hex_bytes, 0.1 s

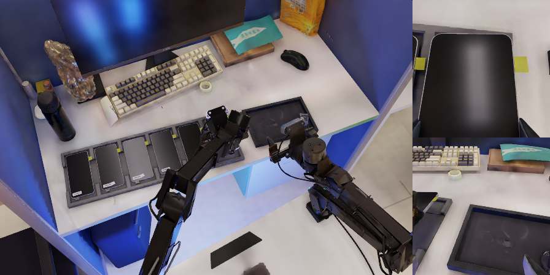R 230 1073 659, -43 32 84, 89 -2 46, 87. L 46 1152 708, -11 76 64, 94 -13 31, 76. Camera 1209, -1 86 52, 100 1 0

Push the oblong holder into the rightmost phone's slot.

7F18137FD7F78137E90027E48048148098068264C2
